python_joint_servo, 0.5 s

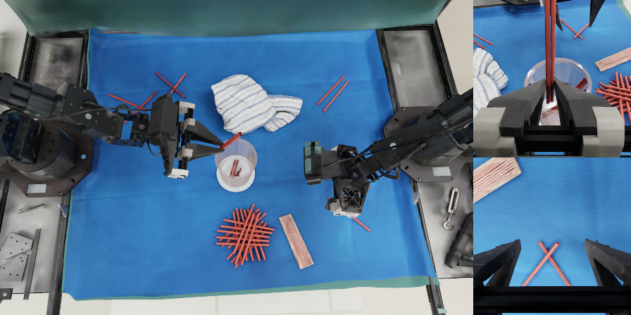R joints 25 -7 49 -1 34 33, -122 -198 67, -10 22 -97, 98 -12 -12, 66. L joints -5 -7 55 0 -27 3, -38 52 173, -9 -93 -35, -99 11 -5, 7. Camera -271 28 795, 32 -2 -95, -4 -100 1
right.servo_j([0.442, -0.119, 0.853, -0.010, 0.595, 0.579])
right.gripper.move(0.066)
left.servo_j([-0.087, -0.130, 0.957, 0.001, -0.472, 0.053])
left.gripper.move(0.007)

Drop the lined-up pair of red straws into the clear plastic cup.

right.servo_j([0.495, -0.023, 0.805, -0.010, 0.692, 0.659])
right.gripper.move(0.067)
left.servo_j([-0.099, 0.011, 0.897, 0.004, -0.662, -0.006])
left.gripper.move(0.000)
